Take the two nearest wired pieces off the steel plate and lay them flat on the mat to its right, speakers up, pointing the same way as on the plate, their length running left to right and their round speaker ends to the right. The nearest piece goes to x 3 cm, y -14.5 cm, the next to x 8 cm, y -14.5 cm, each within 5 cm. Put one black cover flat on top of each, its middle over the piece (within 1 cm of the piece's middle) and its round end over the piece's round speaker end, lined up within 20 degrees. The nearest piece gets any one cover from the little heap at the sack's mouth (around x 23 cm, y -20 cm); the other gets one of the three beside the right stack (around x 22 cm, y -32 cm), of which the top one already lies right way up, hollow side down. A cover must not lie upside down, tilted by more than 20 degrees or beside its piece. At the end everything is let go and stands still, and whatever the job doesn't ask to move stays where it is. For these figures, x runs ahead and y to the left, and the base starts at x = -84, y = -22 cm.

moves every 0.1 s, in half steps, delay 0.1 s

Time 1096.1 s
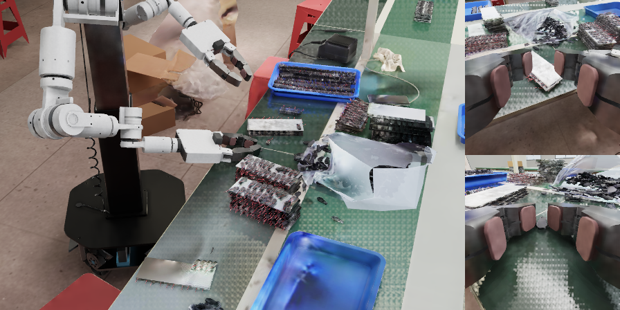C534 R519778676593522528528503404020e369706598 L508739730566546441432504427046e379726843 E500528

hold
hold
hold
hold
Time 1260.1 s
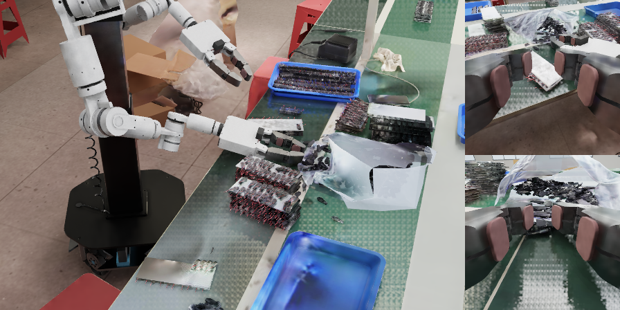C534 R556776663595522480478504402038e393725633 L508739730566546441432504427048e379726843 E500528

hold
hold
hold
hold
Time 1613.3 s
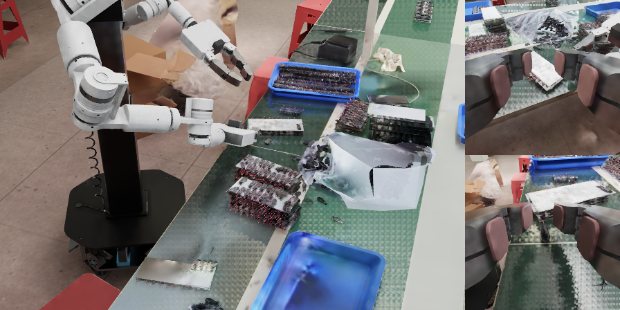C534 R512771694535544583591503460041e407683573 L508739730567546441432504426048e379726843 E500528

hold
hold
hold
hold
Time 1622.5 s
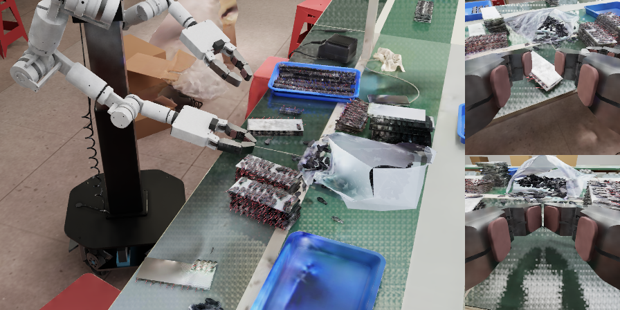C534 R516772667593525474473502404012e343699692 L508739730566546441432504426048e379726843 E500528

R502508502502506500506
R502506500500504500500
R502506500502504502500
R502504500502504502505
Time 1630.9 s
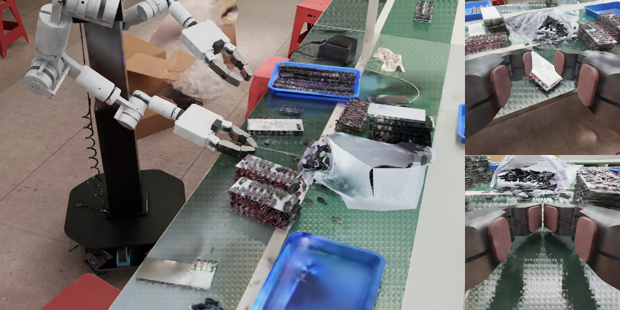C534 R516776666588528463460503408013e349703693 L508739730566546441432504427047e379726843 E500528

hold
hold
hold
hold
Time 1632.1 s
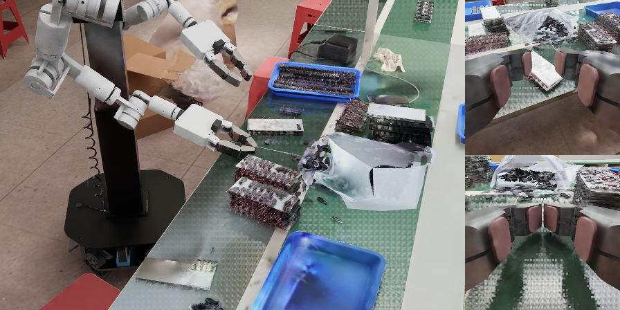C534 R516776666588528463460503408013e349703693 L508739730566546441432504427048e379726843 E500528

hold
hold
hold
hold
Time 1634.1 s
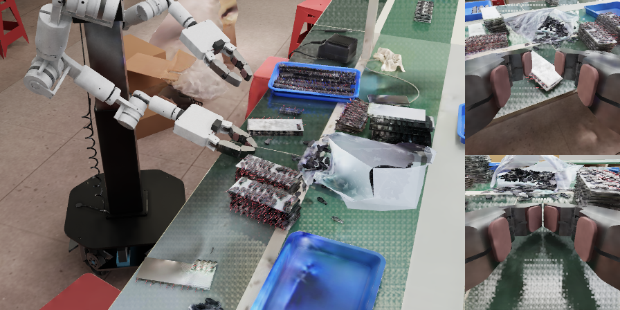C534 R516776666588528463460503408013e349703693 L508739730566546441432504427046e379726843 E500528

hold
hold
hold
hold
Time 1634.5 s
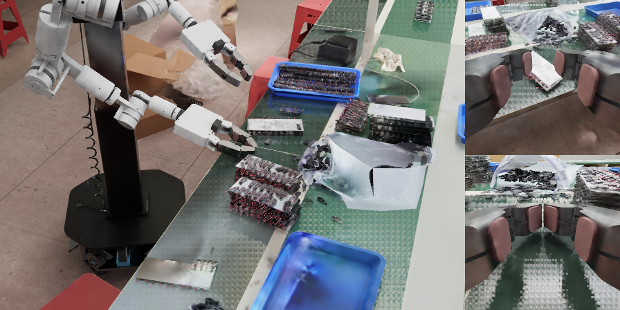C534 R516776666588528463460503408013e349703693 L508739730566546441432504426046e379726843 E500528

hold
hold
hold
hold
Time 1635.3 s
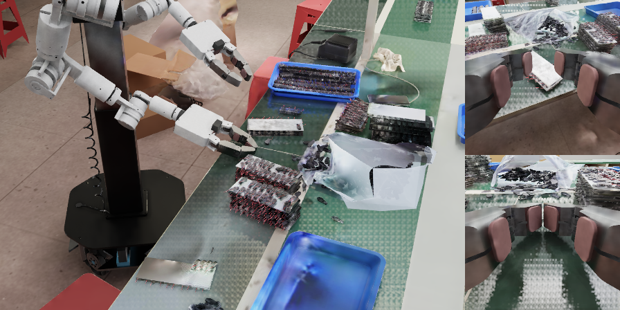C534 R517777667589528463461503408013e350703692 L508739730566546441432504427046e379726843 E500528

R511506493e510524471
R516504498
R514502498
R513500496
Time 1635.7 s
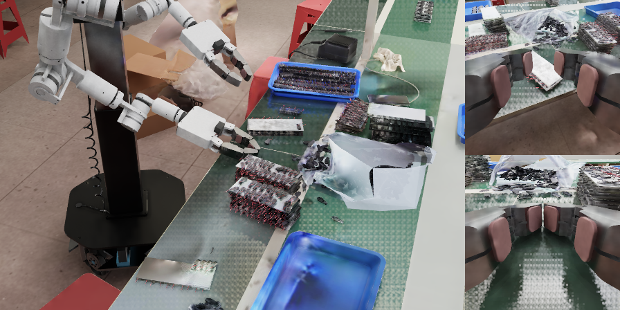C534 R519778666589528463460503408013e351707689 L508739730566546441432504427045e379726843 E500528

R511500495e508514481
R511500495e509516477
R512500498
R510498497
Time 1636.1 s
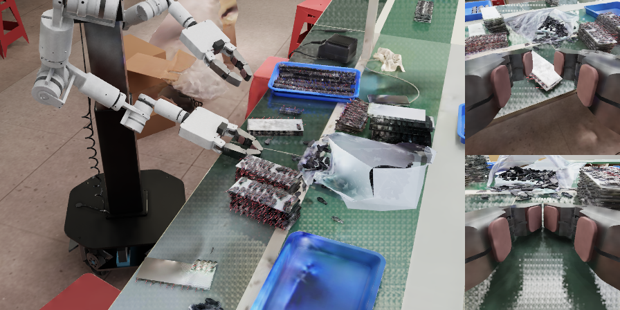C534 R521778665588528462460503408013e353709686 L508739730566546441432504427045e379726843 E500528

R508498497
R504500497e506512483
R504500499e507514479
R508500501
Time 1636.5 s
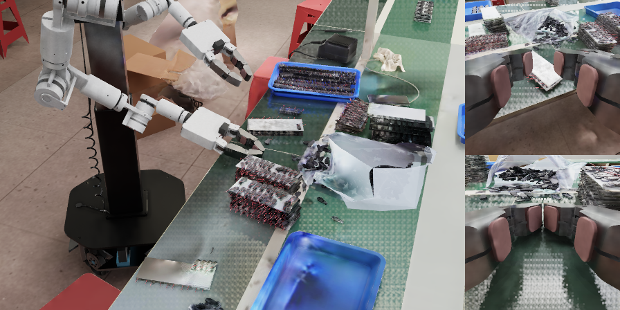C534 R523778664588528462460503408013e354710684 L508739730566546441432504427045e379726843 E500528

R508500499
R504500499
R504500499
R504500499e506512481
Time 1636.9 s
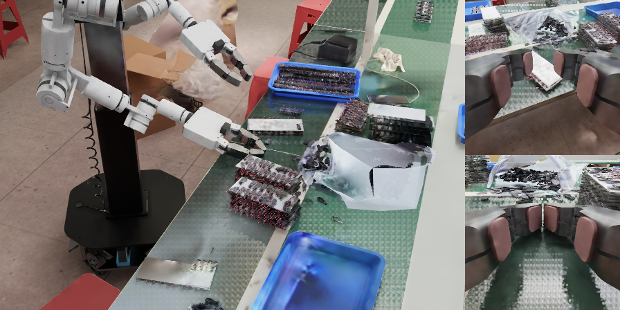C534 R524778664589527463461503408013e355711683 L508739730566546441432504427045e379726843 E500528

R504500499e507514477
R506500499
R506500499
R504500499
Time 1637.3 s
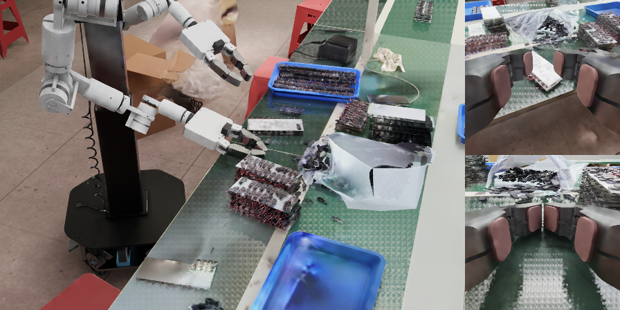C534 R525778664589528463460503408013e356713680 L508739730566546441432504426046e379726843 E500528

R504500499
R504500497e506510483
R504500497e509512479
hold
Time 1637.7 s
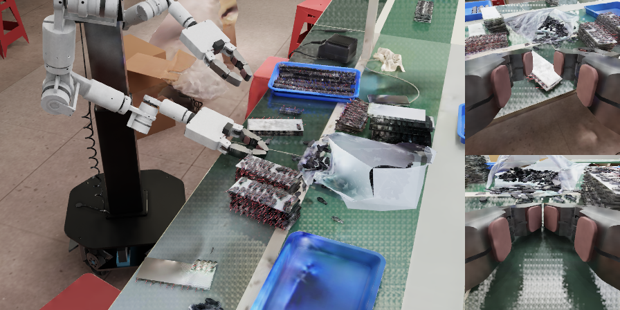C534 R526778664589528463461503408013e357714679 L508739730566546441432504426046e379726843 E500528

hold
hold
hold
hold
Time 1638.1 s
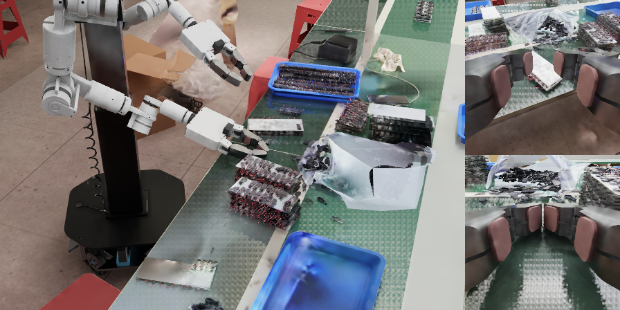C534 R526778663589528463461503408013e357715678 L508739730566546441432504426046e379726843 E500528

hold
hold
hold
hold
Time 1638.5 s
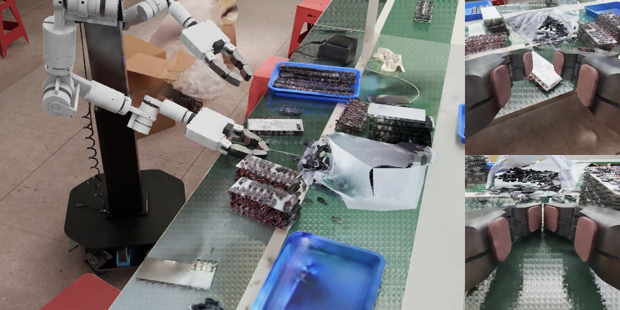C534 R526778663589528463461503408013e357715678 L508739730566546441432504426046e379726843 E500528

hold
hold
hold
hold
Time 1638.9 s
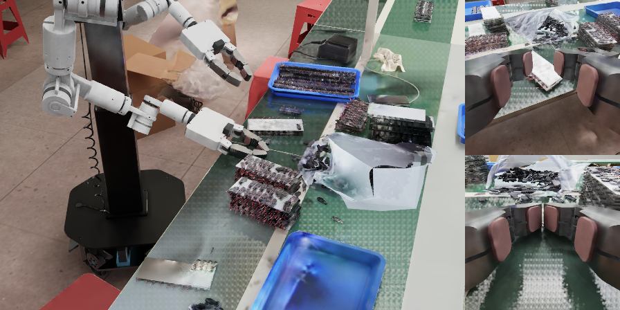C534 R526778663589528463461503408013e357715678 L508739730566546441432504426047e379726843 E500528

hold
hold
hold
hold
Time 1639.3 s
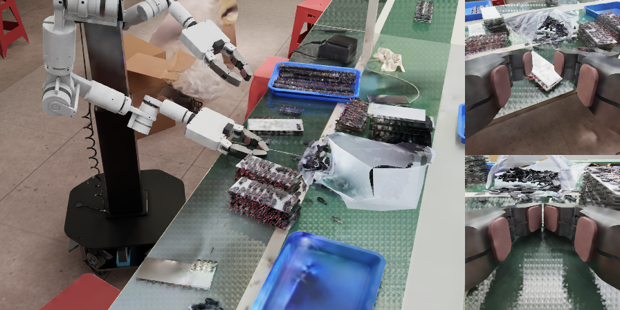C534 R526778663589528463461503408013e357715678 L508739730566546441432504426047e379726843 E500528

hold
hold
hold
hold
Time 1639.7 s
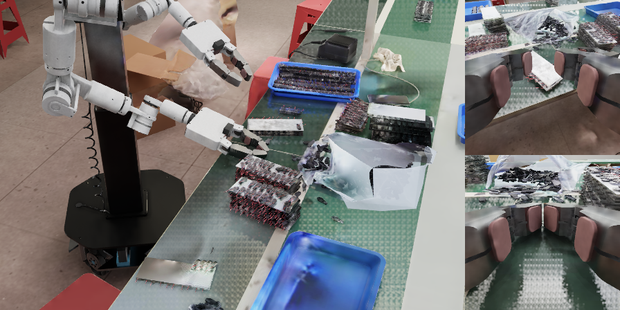C534 R526778663589528463461503408013e357715678 L508739730566546441432504426047e379726843 E500528

hold
hold
hold
hold
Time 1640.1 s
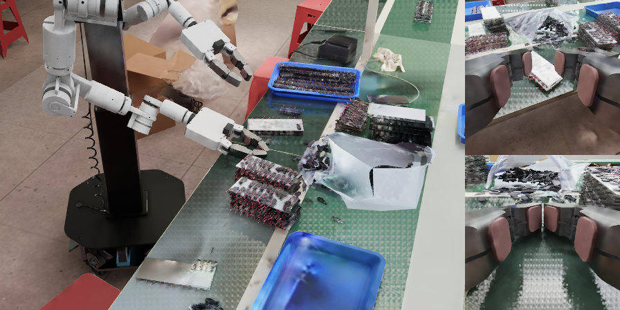C534 R526778663589528463461503408013e357715678 L508739730566546441432504426048e379726843 E500528

hold
hold
hold
hold
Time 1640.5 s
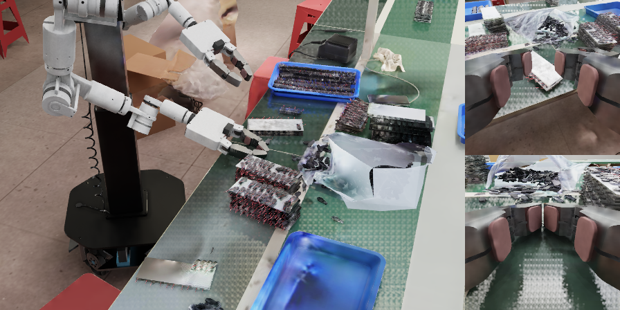C534 R526778663589528463461503408013e357715678 L508739730566546441432504426048e379726843 E500528

hold
hold
hold
hold
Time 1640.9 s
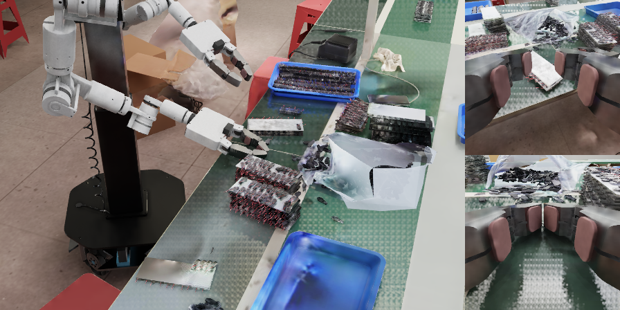C534 R526778663589528463461503408013e357715678 L508739730566546441432504426048e379726843 E500528

hold
hold
hold
hold
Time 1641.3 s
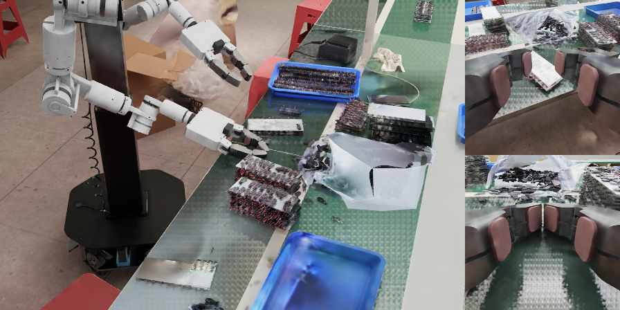C534 R526778663589528463461503408013e357715678 L508739730566546441432504426048e379726843 E500528

hold
hold
hold
hold
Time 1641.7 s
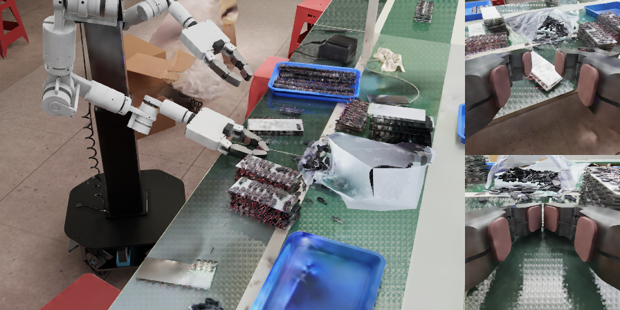C534 R526778663589528463461503408013e357715678 L508739730566546441432504426047e379726843 E500528

hold
hold
hold
hold
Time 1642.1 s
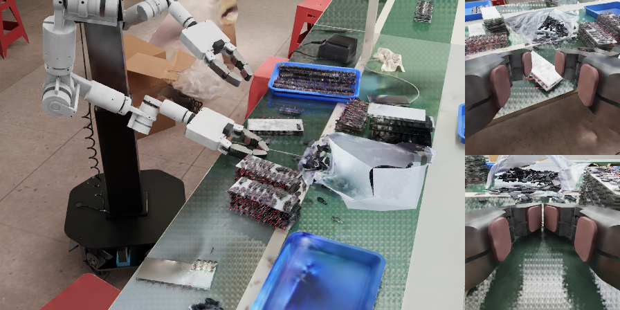C534 R526778663589528463461503408013e357715678 L508739730566546441432504426048e379726843 E500528

hold
hold
hold
hold
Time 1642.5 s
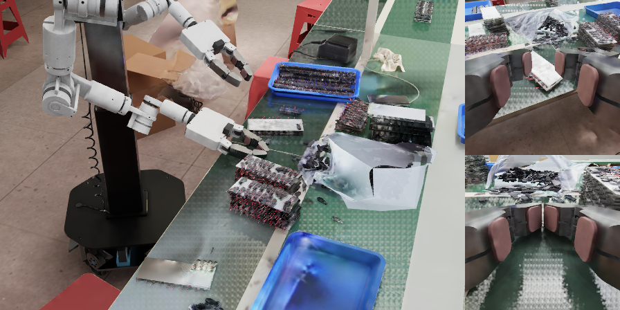C534 R526778663589528463461503408013e357715678 L508739730566546441432504426047e379726843 E500528

hold
hold
hold
hold
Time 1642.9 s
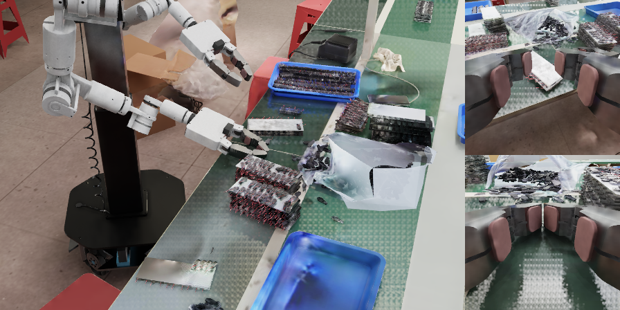C534 R526778663589528463461503408013e357715678 L508739730566546441432504426048e379726843 E500528

hold
hold
hold
hold
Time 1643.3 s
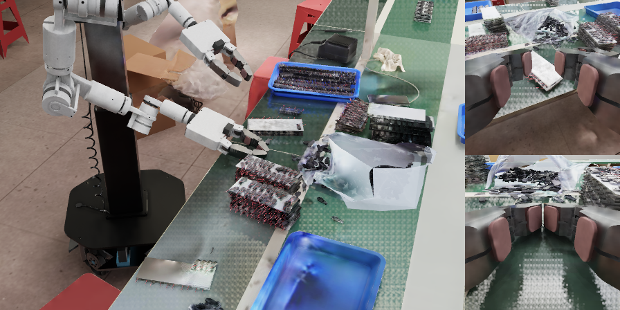C534 R526778663589528463461503408013e357715678 L508739730566546441432504426046e379726843 E500528

hold
hold
hold
hold
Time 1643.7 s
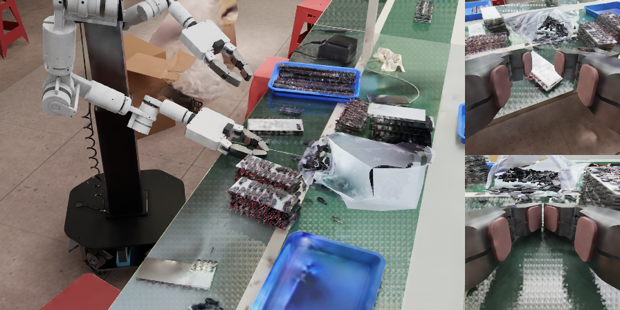C534 R526778663589528463461503408013e357715678 L508739730566546441432504426046e379726843 E500528

hold
hold
hold
hold
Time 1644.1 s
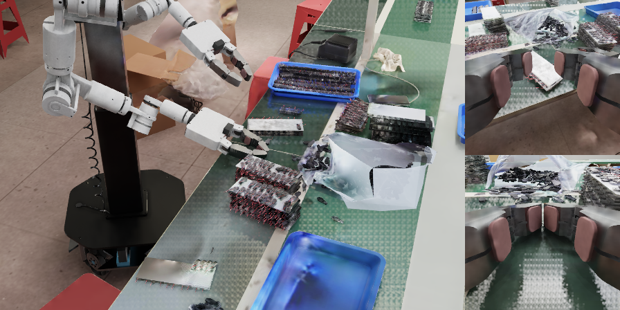C534 R526778663589528463461503408013e357715678 L508739730566546441432504426047e379726843 E500528

hold
hold
hold
hold
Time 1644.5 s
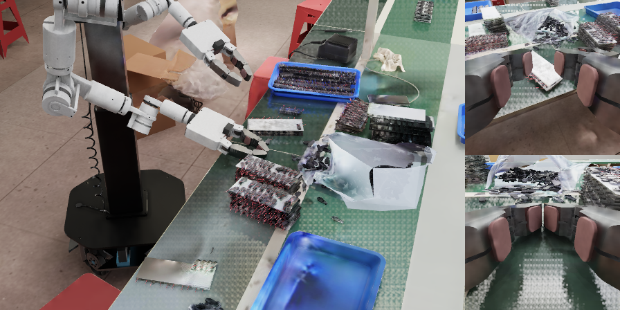C534 R526778663589528463461503408013e357715678 L508739730566546441432504426045e379726843 E500528

hold
hold
hold
hold
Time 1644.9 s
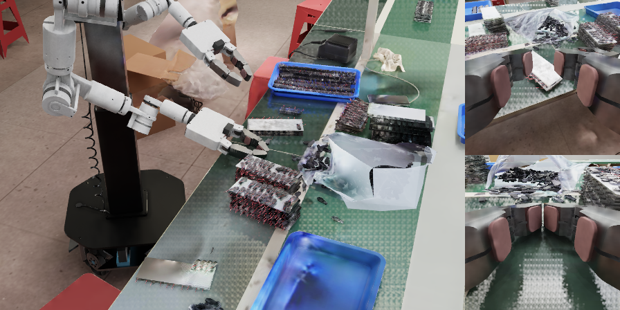C534 R526778663589528463461503408013e357715678 L508739730566546441432504426045e379726843 E500528

hold
hold
hold
hold
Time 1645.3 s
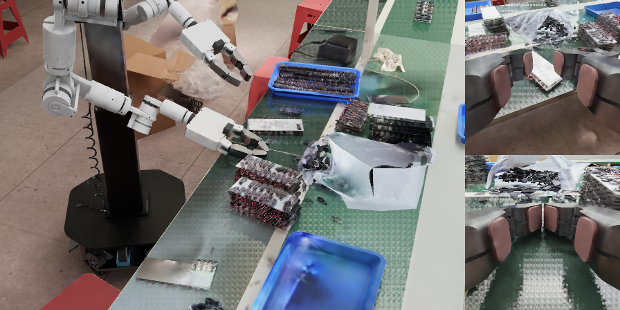C534 R526778663589528463461503408013e357715678 L508739730566546441432504426045e379726843 E500528

hold
hold
hold
hold
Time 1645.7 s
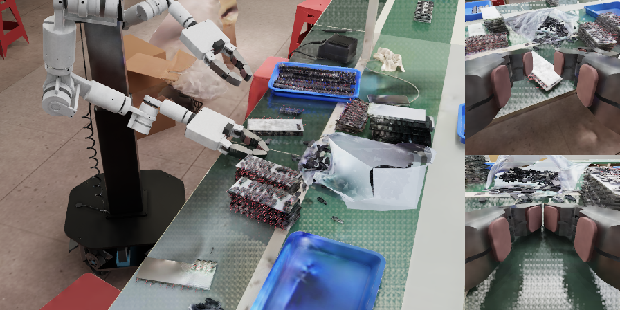C534 R526778663589528463461503408013e357715678 L508739730566546441432504426045e379726843 E500528

hold
hold
hold
hold
